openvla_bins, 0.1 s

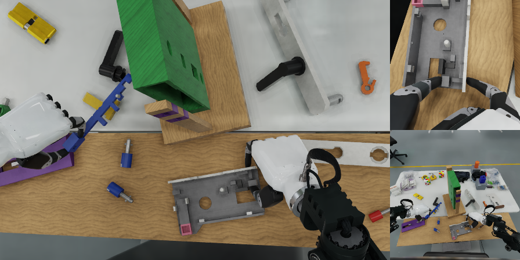R 94 78 831, -29 30 91, -21 -95 25, 32, tips -3 109 205, -4 162 211, -13 120 143, -34 125 144, -52 130 146. L -210 23 845, 36 22 91, 68 -73 -9, 31, tips 11 110 206, 12 161 211, 20 119 144, 41 125 145, 59 131 146. Camera 859, -21 -8 -97

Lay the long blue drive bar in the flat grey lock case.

128 126 128 127 127 119 0 128 128 128 128 128 128 128 128 128 128 128 128 128 128 128 134 138 124 130 130 134 0 128 128 128 128 128 128 128 128 128 128 128 128 128 128 128
